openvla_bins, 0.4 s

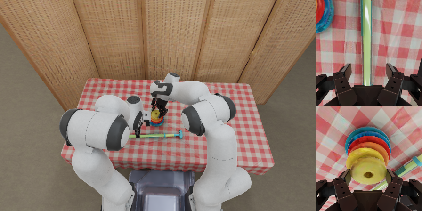R -14 55 1304, -34 73 59, 61 65 -45, 64. L -131 174 1231, -1 63 78, 5 78 -63, 65. Camera 1198, 1 -57 -82

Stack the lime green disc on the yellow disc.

128 128 127 128 128 130 255 128 128 128 128 128 128 196
